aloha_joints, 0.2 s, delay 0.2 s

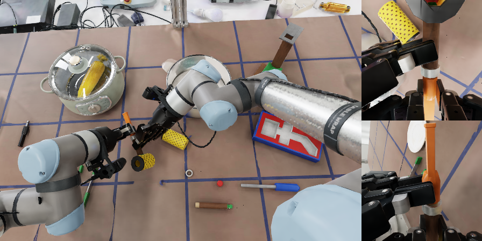R joints 109 -61 101 -114 -37 -25, 406 142 119, -45 70 -55, 35 -43 -83, 18. L joints -86 -87 -146 -5 67 158, 446 169 136, 51 -34 -79, -20 84 -50, 18. Camera 174 -15 800, 41 3 -91, -2 -100 -5
[-1.496, -1.521, -2.549, -0.089, 1.176, 2.763, 0.20, 1.911, -1.059, 1.762, -1.981, -0.637, -0.436, 0.20]

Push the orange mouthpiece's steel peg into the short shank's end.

[-1.497, -1.520, -2.549, -0.094, 1.174, 2.767, 0.37, 1.910, -1.059, 1.761, -1.983, -0.638, -0.436, 0.00]
